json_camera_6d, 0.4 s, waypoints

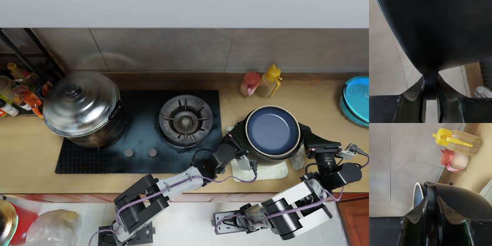R 458 38 790, 3 -89 45, 27 44 86, 12. L 209 18 808, 70 -56 45, -24 41 88, 12. Camera 938, 1 -44 -90
{"right": {"position": [0.458, 0.038, 0.790], "rotation": [0.963, -0.097, -0.253, 0.269, 0.438, 0.858], "gripper": 0.012}, "left": {"position": [0.209, 0.018, 0.808], "rotation": [0.676, 0.722, -0.150, -0.237, 0.406, 0.883], "gripper": 0.012}}

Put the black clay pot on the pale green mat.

{"right": {"position": [0.457, 0.065, 0.838], "rotation": [0.974, -0.072, -0.214, 0.223, 0.464, 0.857], "gripper": 0.000}, "left": {"position": [0.212, 0.032, 0.844], "rotation": [0.697, 0.704, -0.137, -0.214, 0.386, 0.897], "gripper": 0.000}}
